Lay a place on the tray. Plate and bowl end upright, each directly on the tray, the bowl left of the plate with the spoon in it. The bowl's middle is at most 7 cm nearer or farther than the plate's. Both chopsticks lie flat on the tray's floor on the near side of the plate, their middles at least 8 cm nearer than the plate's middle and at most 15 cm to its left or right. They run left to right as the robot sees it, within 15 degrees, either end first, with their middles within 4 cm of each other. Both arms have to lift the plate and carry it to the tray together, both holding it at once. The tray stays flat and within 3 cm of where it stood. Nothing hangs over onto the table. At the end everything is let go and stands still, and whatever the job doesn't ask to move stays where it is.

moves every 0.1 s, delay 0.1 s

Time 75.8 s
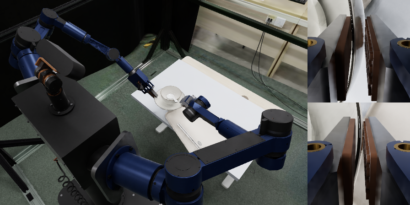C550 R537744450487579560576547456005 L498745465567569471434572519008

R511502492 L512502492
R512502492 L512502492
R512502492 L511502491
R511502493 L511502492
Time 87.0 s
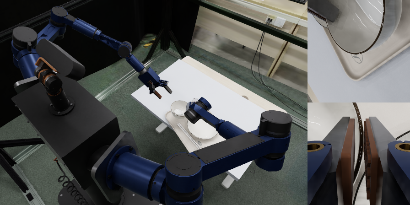C550 R546752446498583555599510488005 L513732455567568470434573519073

R500510499
R499507499
R499504500500500501522
R500502500501500501522
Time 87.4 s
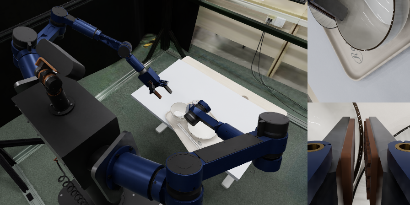C550 R546755446498583555599511488008 L513732455567568470434573519073

R501501500500500500518
hold
R500488492
R500476485
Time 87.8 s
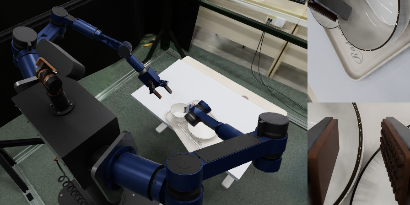C550 R546755445497583555599511488026 L513732455567568470434573519073

R504467484501500500540
R506460485501500500540
R507457490500500499537
R508456494500500499518
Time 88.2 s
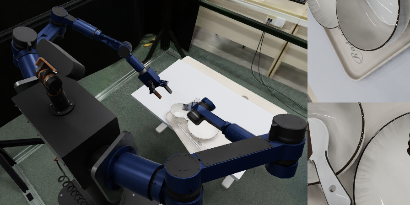C550 R547738438497583555599511488068 L513732455567568470434573519073

R508455497501500500507
R509454499
R509455500
R509455501
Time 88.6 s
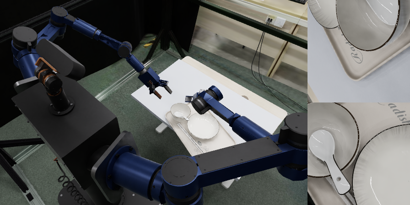C550 R550719437497583555599511488074 L513732455567568470434573519073

R505474501
R502492501
hold
hold
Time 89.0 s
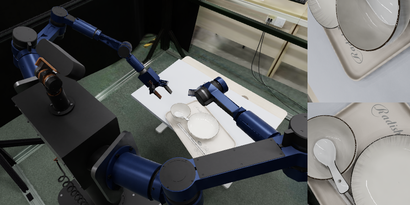C550 R552712437497583556599511488074 L513732455567568470434573519073

hold
hold
hold
hold
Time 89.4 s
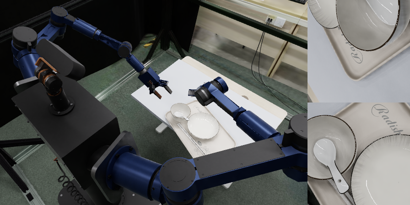C550 R552712437497583556599511488074 L513732455567568470434573519073

hold
hold
hold
hold
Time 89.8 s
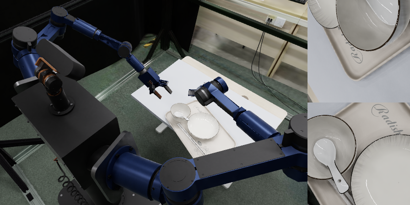C550 R552712437497583556599511488074 L513732455567568470434573519073

hold
hold
hold
hold
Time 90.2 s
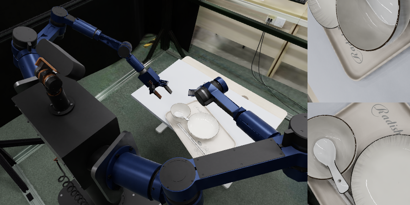C550 R552712437497583556599511488074 L513732455567568470434573519073

done
